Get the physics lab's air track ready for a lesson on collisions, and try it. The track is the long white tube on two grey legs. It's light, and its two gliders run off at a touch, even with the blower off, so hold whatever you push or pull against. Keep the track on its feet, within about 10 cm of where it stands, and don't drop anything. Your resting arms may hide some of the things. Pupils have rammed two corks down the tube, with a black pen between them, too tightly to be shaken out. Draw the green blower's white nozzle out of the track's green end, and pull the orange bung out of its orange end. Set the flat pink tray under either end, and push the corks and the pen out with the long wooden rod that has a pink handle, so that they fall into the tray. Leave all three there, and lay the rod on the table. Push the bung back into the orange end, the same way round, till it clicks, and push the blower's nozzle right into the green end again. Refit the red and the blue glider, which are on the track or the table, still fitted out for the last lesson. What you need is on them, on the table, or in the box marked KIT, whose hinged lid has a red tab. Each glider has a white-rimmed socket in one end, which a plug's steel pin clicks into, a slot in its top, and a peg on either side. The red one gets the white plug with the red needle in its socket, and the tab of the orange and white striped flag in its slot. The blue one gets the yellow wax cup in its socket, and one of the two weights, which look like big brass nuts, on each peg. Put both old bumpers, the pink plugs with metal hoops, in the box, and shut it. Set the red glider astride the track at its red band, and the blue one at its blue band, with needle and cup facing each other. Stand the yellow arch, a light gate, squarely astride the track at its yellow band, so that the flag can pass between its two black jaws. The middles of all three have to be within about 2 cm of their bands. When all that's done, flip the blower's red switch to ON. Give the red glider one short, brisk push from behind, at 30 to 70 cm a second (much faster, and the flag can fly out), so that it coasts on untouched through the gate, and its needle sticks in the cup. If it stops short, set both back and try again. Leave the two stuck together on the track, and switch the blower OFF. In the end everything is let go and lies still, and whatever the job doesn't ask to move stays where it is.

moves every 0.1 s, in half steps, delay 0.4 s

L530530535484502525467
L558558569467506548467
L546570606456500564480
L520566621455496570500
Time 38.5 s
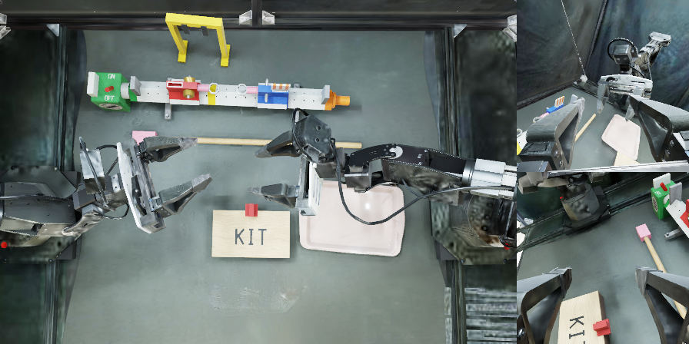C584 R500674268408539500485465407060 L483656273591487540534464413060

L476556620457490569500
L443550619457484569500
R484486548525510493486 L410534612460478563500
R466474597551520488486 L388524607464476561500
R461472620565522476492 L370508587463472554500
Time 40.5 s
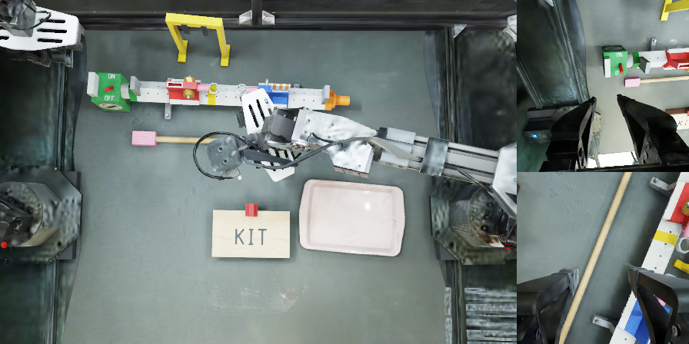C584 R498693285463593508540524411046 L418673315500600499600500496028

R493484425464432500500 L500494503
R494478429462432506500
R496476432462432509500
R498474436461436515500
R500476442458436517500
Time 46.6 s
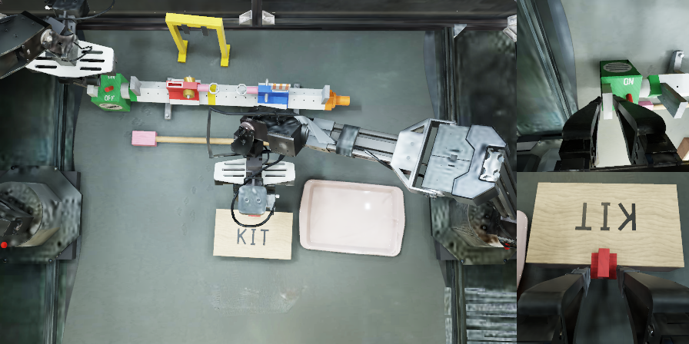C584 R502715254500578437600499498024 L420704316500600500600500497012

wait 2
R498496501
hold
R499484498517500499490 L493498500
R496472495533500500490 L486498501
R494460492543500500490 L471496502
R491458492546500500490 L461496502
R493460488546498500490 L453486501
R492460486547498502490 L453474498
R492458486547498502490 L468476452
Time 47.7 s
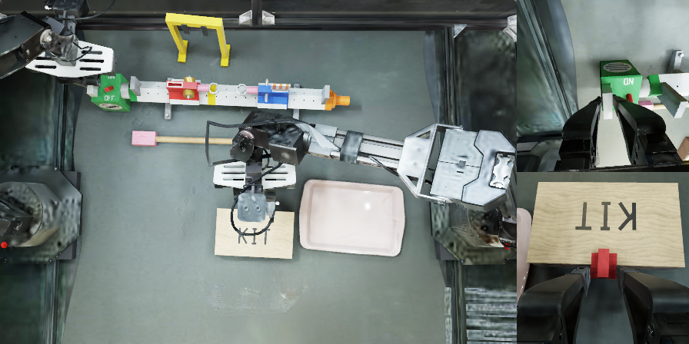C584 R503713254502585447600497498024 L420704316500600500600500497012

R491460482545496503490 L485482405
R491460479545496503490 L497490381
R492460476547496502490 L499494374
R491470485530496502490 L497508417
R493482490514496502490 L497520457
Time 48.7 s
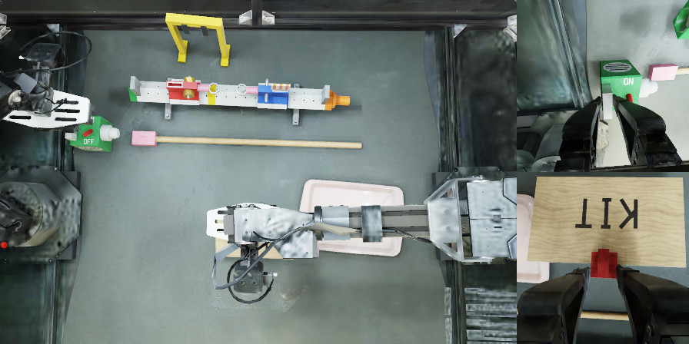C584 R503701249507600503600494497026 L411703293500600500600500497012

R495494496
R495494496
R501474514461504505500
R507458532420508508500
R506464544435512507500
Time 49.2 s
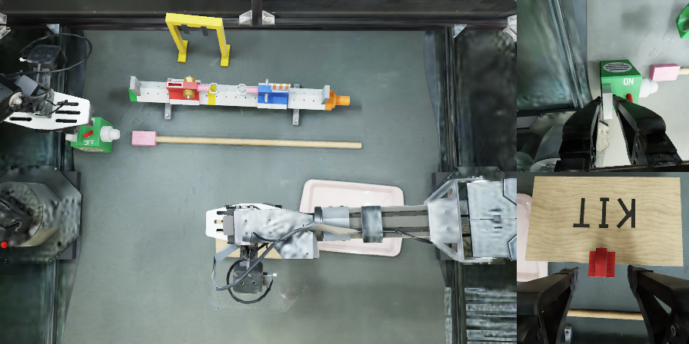C584 R502700249505600503600495497045 L411704293500600500600500497012

R505484542468512502500
R505520514469502499500 L502500499498502501514
R506544511456498501500 L500500500498502501514
R508568537446504499500 L501500502500500500511
R512580551442506494500
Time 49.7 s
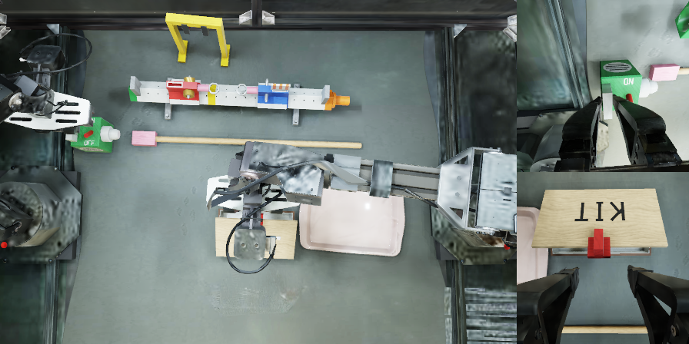C584 R502694254499596471600499495045 L411703293500600500600500497012

R511558534460506493500
R510536513480504493500
R504530469492502496500
R505542441494500495500
R505530425495500494500
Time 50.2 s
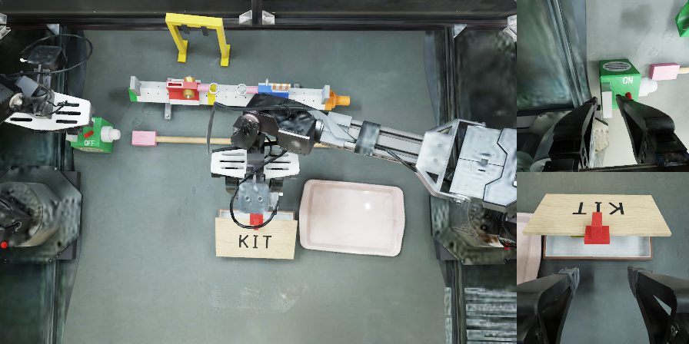C584 R502701259497582443600501496045 L411703293500600500600500497024

R505512425496498495500
R507480437496500495500
R506454445
R508450441
R505452428
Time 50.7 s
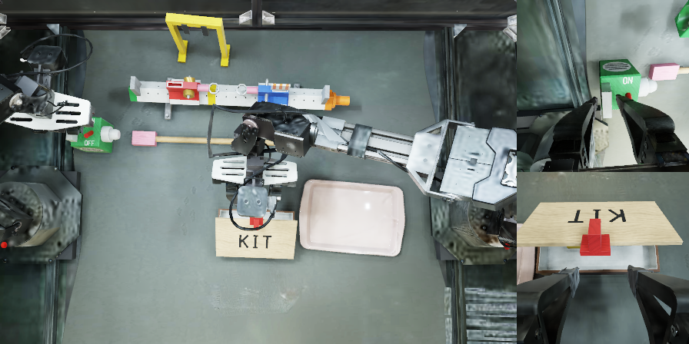C584 R501706252497579439600500496045 L411703293500600500600500497024

R502464418
R501476413
R501492416
R500504422
R504508449
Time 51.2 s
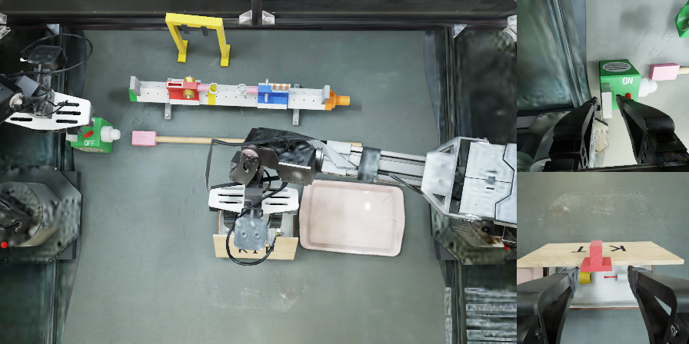C584 R501697239498579439600499495045 L411703293500600500600500497024

R506508475
R508506494
R509508498
R509508498
R507506500
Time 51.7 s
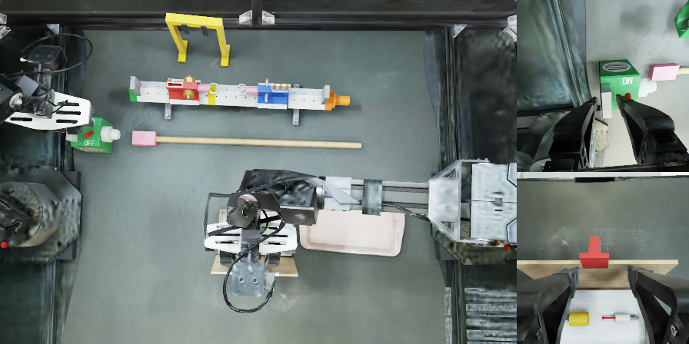C584 R500695225498579439600500496045 L411703293500600500600500497024

R506506498
R504504499
hold
hold
hold
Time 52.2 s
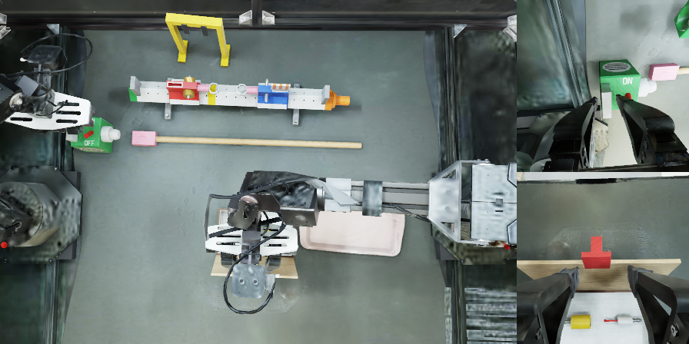C584 R501695224498579438600499496045 L411703293500600500600500497024

hold
R501466517 L504462502499496498535
R502432532 L508426504499492498535
R505406559506514498495 L539424521498454491521
R509400581512526493495 L568438539498416484505
R522412604517542487500 L585466548494400482500
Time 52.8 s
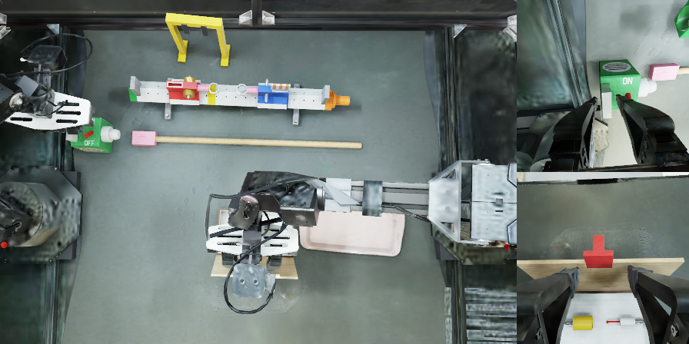C584 R501695224499578438600498496045 L411703293500600500600500497031

R533424618521550484500 L592482550490398480500
R541448632524558482500 L596492550487398480500
R550470638524562479500 L597496551485398481500
R559494636523564477500 L597508547481398482500
R565510634521562479500 L595516545481400482500
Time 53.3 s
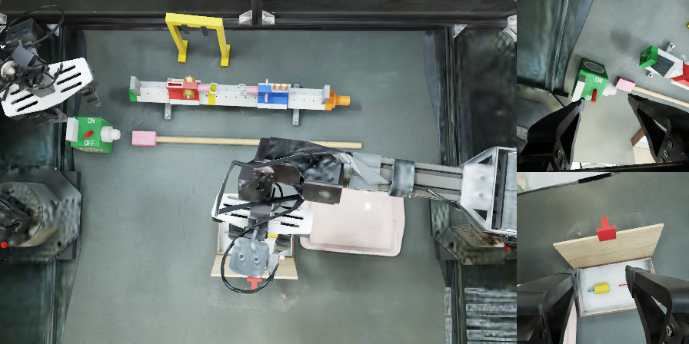C584 R505678238495583444597490477041 L422691300509600499587493548058

R570520630523562480500 L575534535483422485500
R571524632523562480500 L558548523486444488500
R575534627521562481500 L537560512492470493500
R578540624519562483500 L521572501498488497500
R579554619519560483500 L510580493
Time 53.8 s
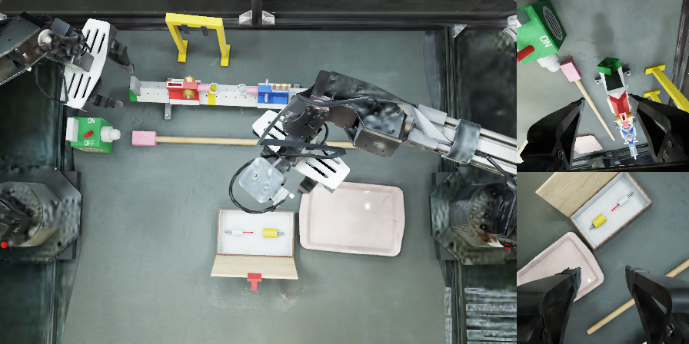C584 R517673267487592464572483432041 L442693312522597499522496597058

R579566613518558484500 L504578489
R575584604517552487500 L503550488
R574594597516550488500 L502522486
R557600575513538490500 L501506484
R544604554511526491500 L501504484
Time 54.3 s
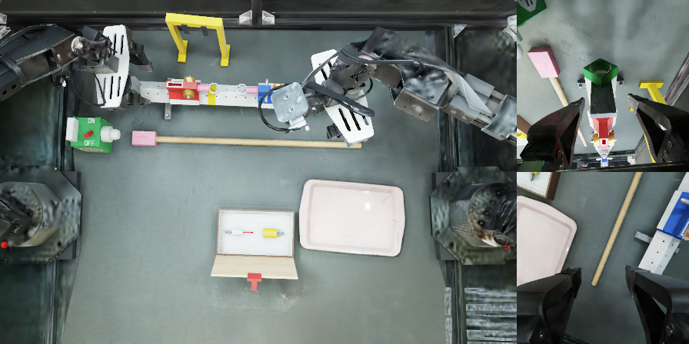C584 R534680293488598484529489405041 L448708316526596500502499600058

R525576529505512494500 L503500488497504500460
R512544516501504494500 L501502484497504500460
R506522508 L500502490498502501460
R505516506 L500500493500502500460
R505516506 L501498494500502500460
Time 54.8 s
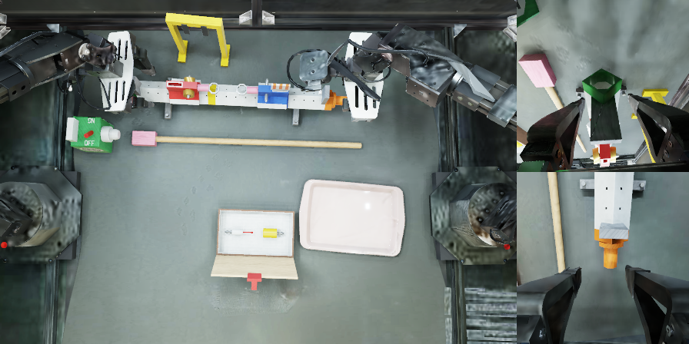C584 R547698308491600498497498400041 L448712316526596500502500600052

R505516506 L501500494500502500460
R504512505 L502498496
R502508503
hold
hold
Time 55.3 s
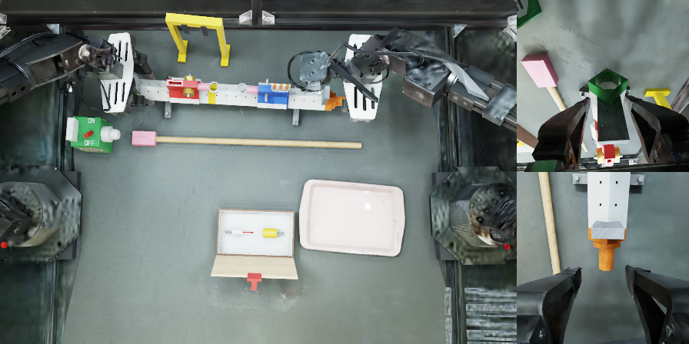C584 R547701309492600498496498400041 L448712315527596500502500600044

hold
hold
hold
hold
hold
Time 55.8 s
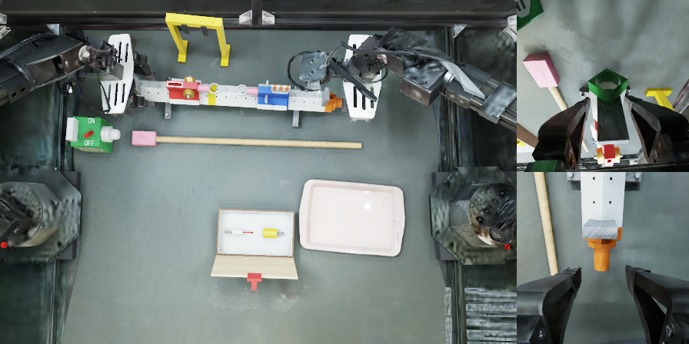C584 R548702310493600498496498400041 L448712315526596499503500600044

R497512492501502502500
R496528485501504502500
R498536484
R496538485
R495540486
R498538491
R497524490
R498512491
R495504491
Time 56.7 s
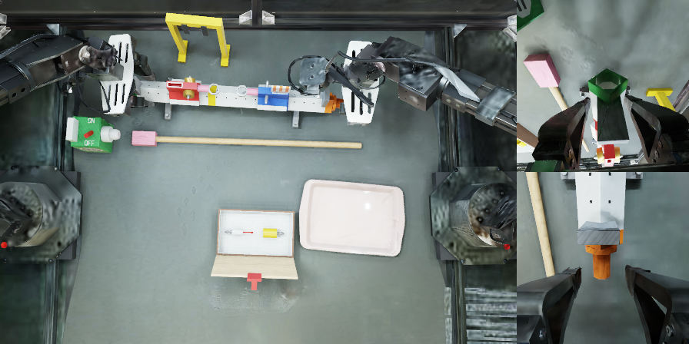C584 R548708309492600499494499400041 L448712315526596499503500600044

R497504490
R497504490499498498460
R497502490499500498460
R498502491499500498475
R500502493499500498483
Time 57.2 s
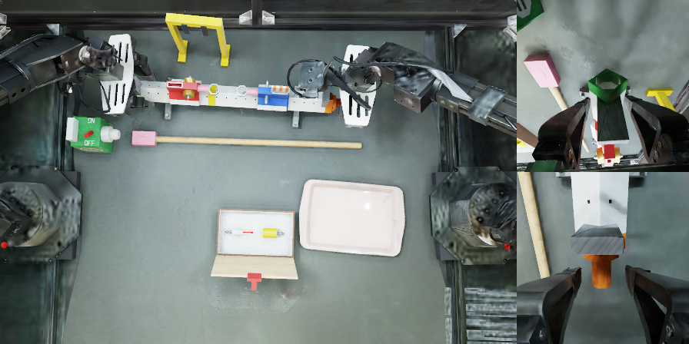C584 R548711309492600499493499400041 L448712315526596499503500600044

R500500493500498500483
R498502494500498500483
R498500494
R501502494
R499500496
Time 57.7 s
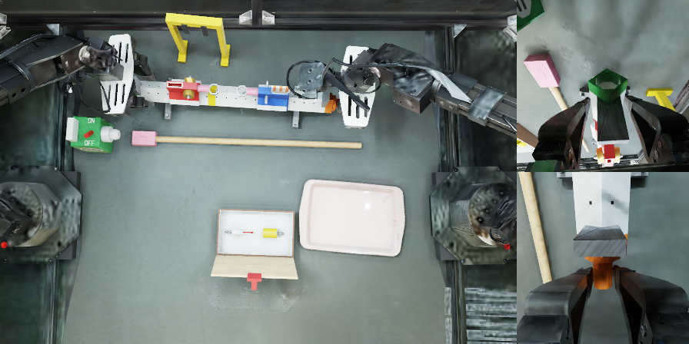C584 R548711309492600499493499400017 L448712315526596499503500600044

R499500496
R499500496
R499500496
R496500495
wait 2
R503500498
R510502497
R516502498
R518500501
R527500502
R535500503 L498500507
R545500506 L495502504
R553498510 L492502506
R540498512 L495500506
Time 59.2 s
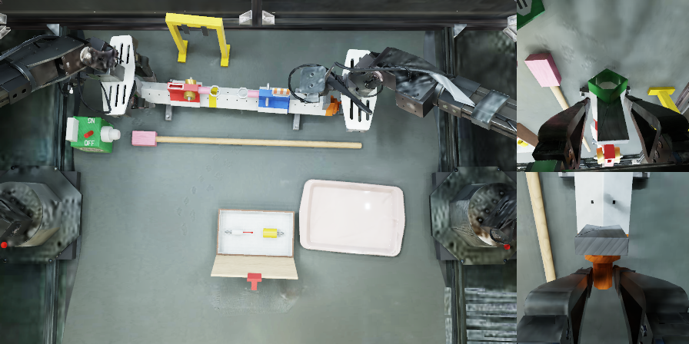C584 R548711307491600499494499400017 L449712314526596499504500600044

R521494514 L494502505
R511492514 L498500504
R508494514
R507492515
R507494515
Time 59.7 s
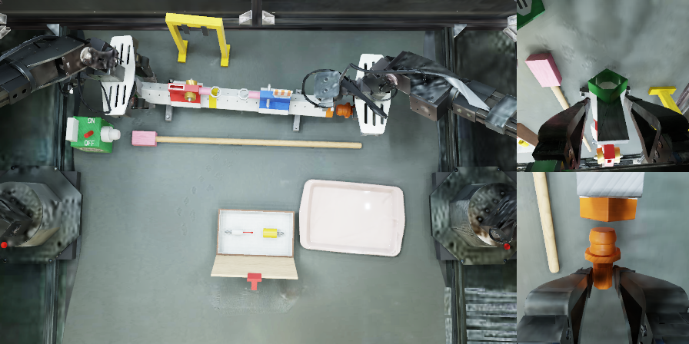C584 R555712305493600498495498400017 L448712314526596499505500600044

R505494514
R503496510
R499496506
R497498502
R497496502
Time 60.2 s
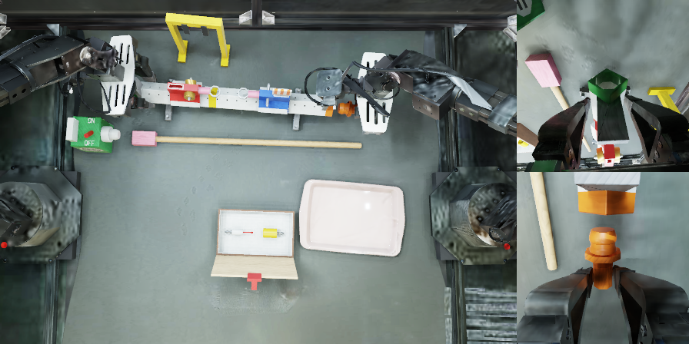C584 R556712306493600498494498400017 L448712314526596499504500600044

R498498504
R497498502
hold
R497498502
hold
R505504546 L502502499500500500516
R511508590 L500500500500500500516
R526516619 L500500500500500500514
R531518622 L504498495
R534520620 L504498495
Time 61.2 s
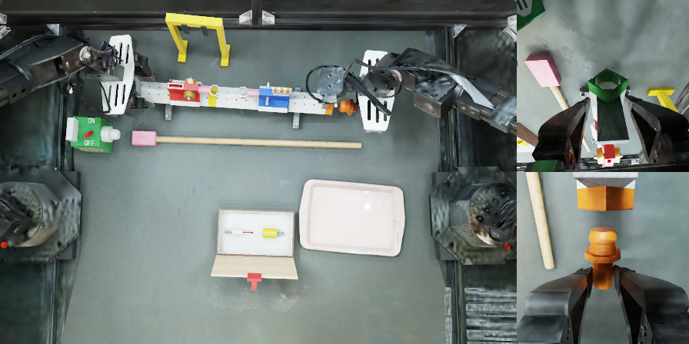C584 R556712308492600499494499400017 L448712314526596499504500600044

R535518617496504498490 L504498495
R527526585 L504460495
R520530555 L504420499
R508538524 L506388495502502499489
R500544507 L507374492502502499489
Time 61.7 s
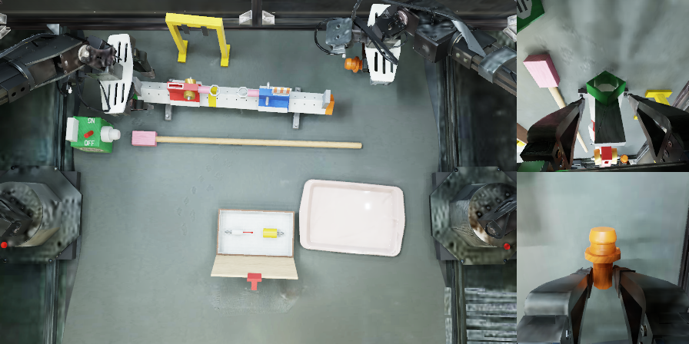C584 R561714333491600500494499400017 L447713315526596499502500600058

R498532501 L501376469502500509493
R499520496 L500380444502500519500
R502510493 L497454417506500528500
R502510493 L490528399508502534500
R502508493 L489594413509504528500
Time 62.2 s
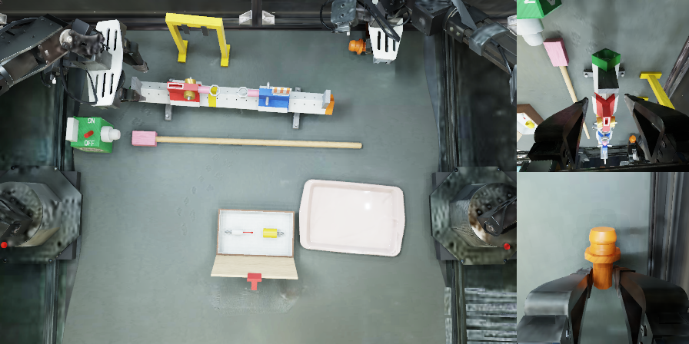C584 R564720343492600499493498400017 L447695313525597498502502600049

R502508493 L487626434509504521500
R502506493499500498519 L486632463507502512500
R502504493500500500519 L490630475505504509500
R504504495500500500515 L493584485502504506500
R502502496 L495540491
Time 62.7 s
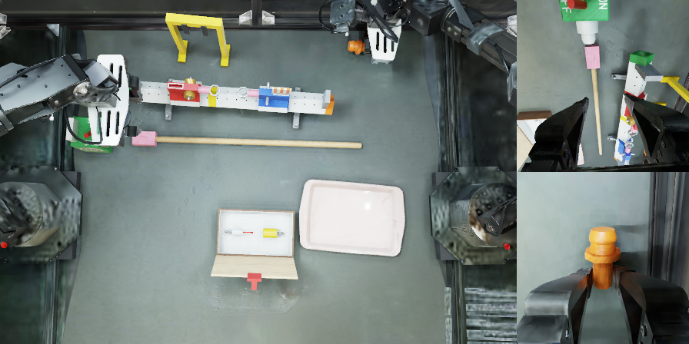C584 R564721343492600499493498400017 L446695296506600502501498600048

L495514494
L495508494
L495506494
L495506494
L496506495
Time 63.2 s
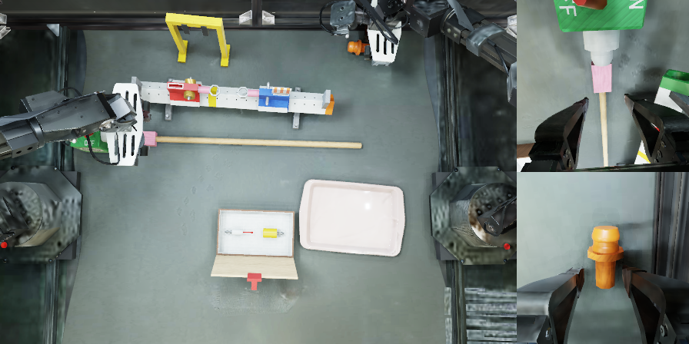C584 R565722343492600499493498400035 L445713293502600505502495600048

L498504497
hold
hold
hold
hold
hold
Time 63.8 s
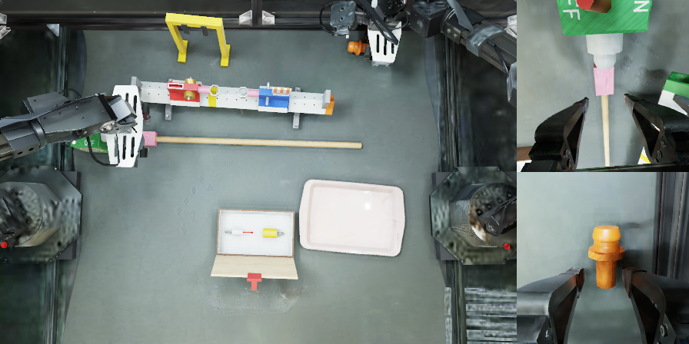C584 R565722343492600499493498400035 L445714292501600505502495600048

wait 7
R498462497 L506518501
R497426490 L509540498
R479434446497500502496 L506552501
R460460405495500504500 L503550500
R451486364492498503500 L500530500
R452500345491498502500 L499514498
R465502343491500502500
R471504341491500502500
R481506341490500500500
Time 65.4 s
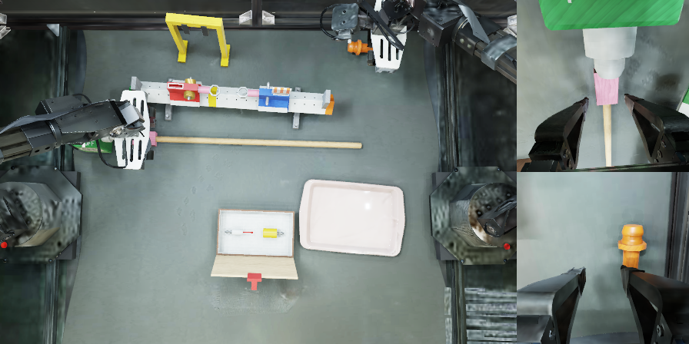C584 R562712332491600497492497400032 L446722292501600505502495600048

R487508339489500499500
R497508338489500499500
R504508338488500497500
R506524364489500496500
R508540385491500495500
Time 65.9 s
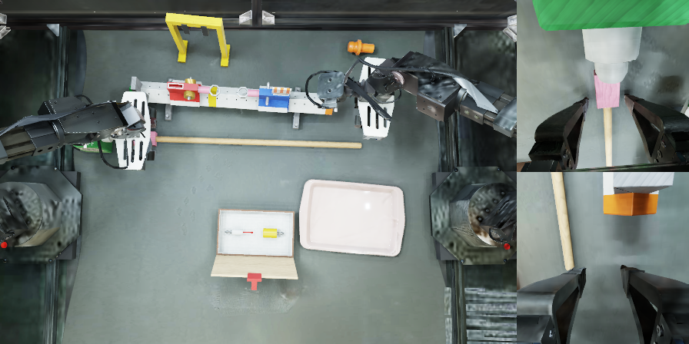C584 R555710298490599492492491401032 L446724292501600505502495600048

R507536434494500495500
R505520471
R504512492
R505510496
R505510496
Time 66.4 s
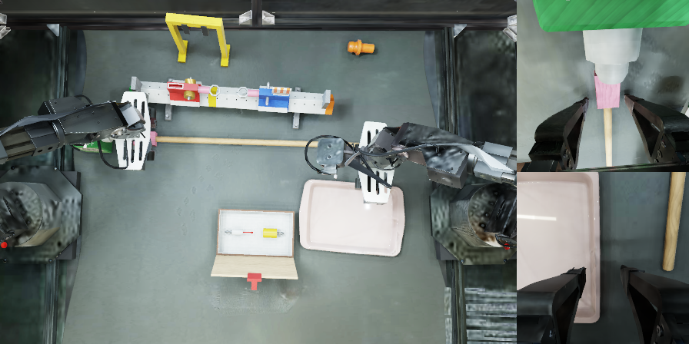C584 R555713269490599486492486401032 L446724292501600505502495600048

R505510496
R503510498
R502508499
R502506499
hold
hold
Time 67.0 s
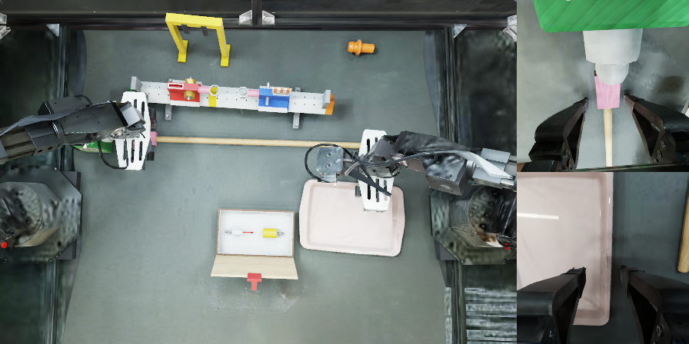C584 R556714267491599485492485401032 L446724292501600505502495600048

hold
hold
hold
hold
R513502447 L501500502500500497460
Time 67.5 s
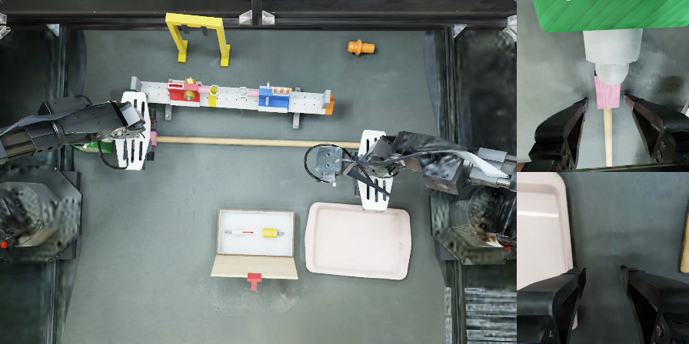C584 R556715266492599485492484402032 L446724292501600505502495600048

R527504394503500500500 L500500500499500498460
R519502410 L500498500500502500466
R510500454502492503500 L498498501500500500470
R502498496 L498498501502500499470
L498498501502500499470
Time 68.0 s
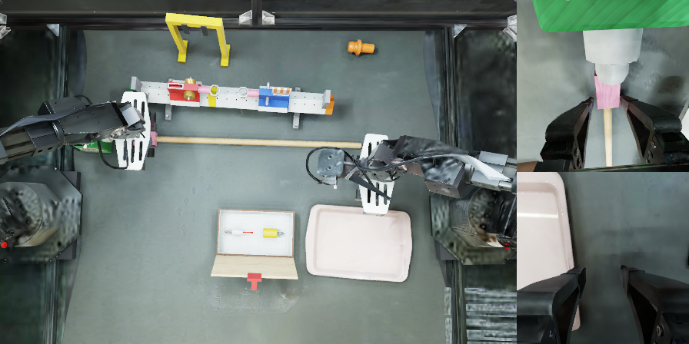C584 R557715262493599485488484402032 L446724292501600505502495600032

hold
hold
L502498503
hold
hold
